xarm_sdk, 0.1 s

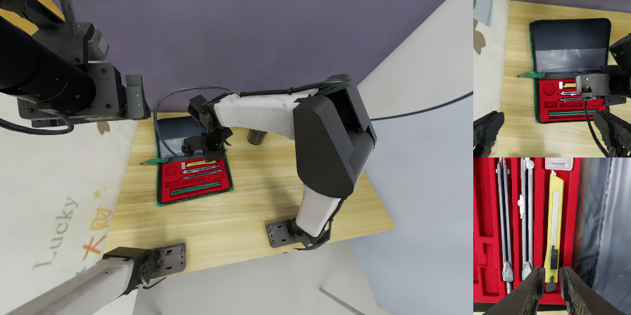R 305 32 49, -2 23 -97, 100 8 -1, 13. L 276 178 317, 46 1 -89, 0 -100 0, 81. Camera 53 13 518, 44 -17 -88, -18 -98 9
right.set_servo_cartesian([305.3, 32.2, 48.8, -179.6, -13.4, 94.2])
right.set_gripper_position(136)
left.set_servo_cartesian([275.8, 178.2, 317.2, -179.7, -27.1, 0.1])
left.set_gripper_position(850)

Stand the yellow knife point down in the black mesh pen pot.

right.set_servo_cartesian([305.9, 38.2, 42.2, -180.0, -13.3, 92.8])
right.set_gripper_position(132)
